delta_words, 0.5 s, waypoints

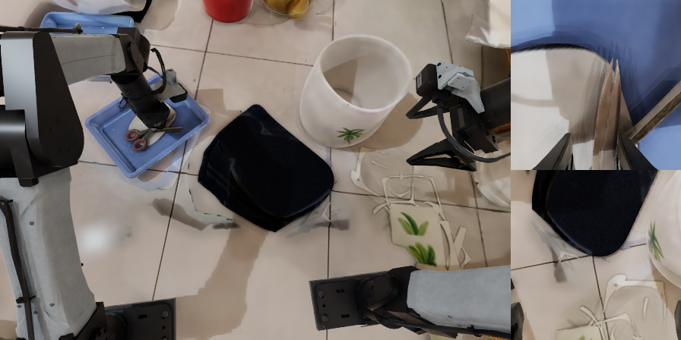R 294 356 181, -47 89 -1, 28 15 95, 98. L -231 596 325, 0 100 0, 69 -1 -73, 29. Camera 621, 5 95 31, 100 -6 0

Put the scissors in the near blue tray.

R right 0 tipaway 0 open 1 L left 8 up 42 near 13 ccw 1 open 1
